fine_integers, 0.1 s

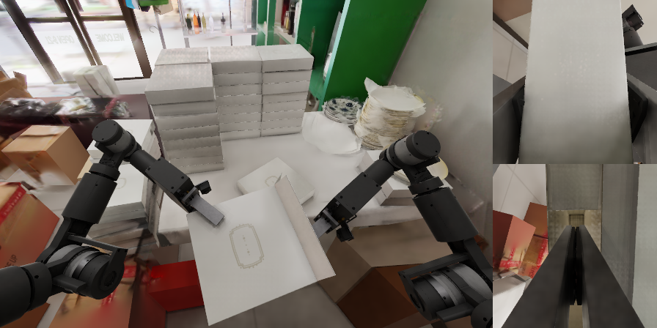R 345 -115 209, -59 78 -20, -29 3 96, 0. L 389 60 218, -59 -79 -15, -28 2 96, 43. Base. Head 0 44. Camera 146 -2 614, 72 0 -69, 0 -100 0
34479,-11523,20939,9404,-20440,-17900,0,38869,5999,21815,15673,-7398,-2891,4307,0,0,0,-1,7664

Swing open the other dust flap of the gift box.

33813,-10616,20745,9384,-20424,-17903,0,38879,5993,21840,15664,-7396,-2883,3607,0,0,0,1,7662
